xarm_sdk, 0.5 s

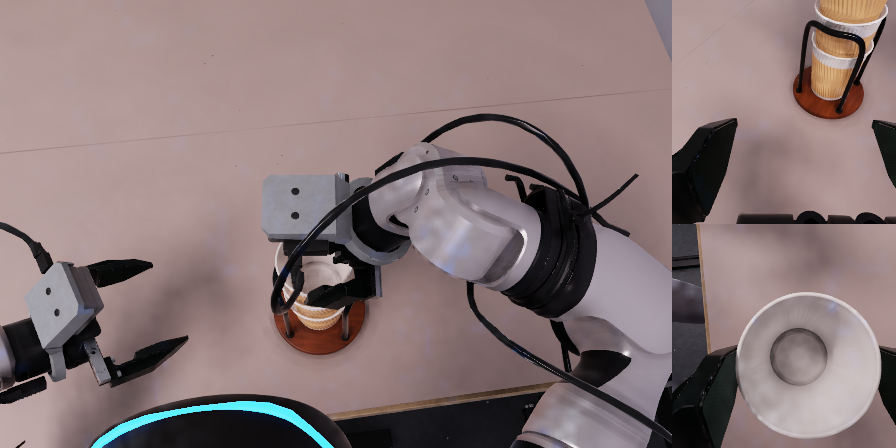R 257 -46 163, 5 53 -84, 99 -12 -2, 70. L 247 105 128, 34 -84 -43, -92 -38 2, 81. Camera 70 -41 678, 39 -6 -92, -14 -99 0
right.set_servo_cartesian([256.7, -46.0, 162.7, -179.0, -32.5, 82.7])
right.set_gripper_position(728)
left.set_servo_cartesian([247.2, 105.5, 127.6, 177.8, -64.6, -65.6])
left.set_gripper_position(846)

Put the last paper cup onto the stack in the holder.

right.set_servo_cartesian([255.5, -45.8, 161.7, -179.1, -32.5, 82.8])
right.set_gripper_position(850)
left.set_servo_cartesian([247.2, 105.4, 127.6, 177.8, -64.6, -65.7])
left.set_gripper_position(850)
